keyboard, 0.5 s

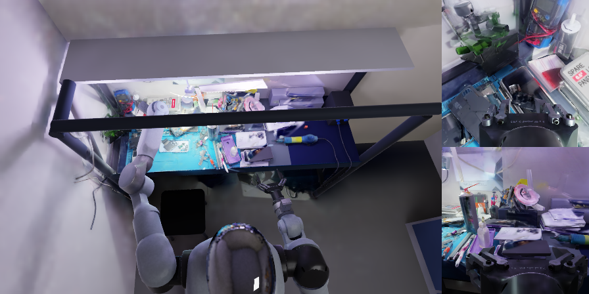R 228 1181 418, -21 28 94, 98 3 21, 102. L -423 1239 720, -45 85 28, 53 -1 85, 44. Camera 1302, 0 91 42, 100 0 0

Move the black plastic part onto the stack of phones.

L> d7 f13 w9 e2 x44
